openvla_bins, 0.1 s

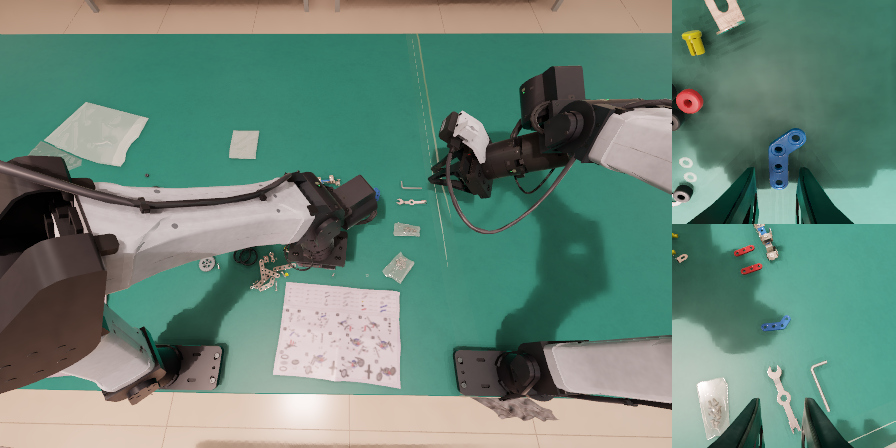R 193 -95 507, -65 7 76, 35 -86 38, 22. L -33 74 559, -1 39 92, 99 10 -3, 23. Camera 556, -1 -39 -92

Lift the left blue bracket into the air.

128 128 128 128 128 128 60 129 128 128 128 128 128 13
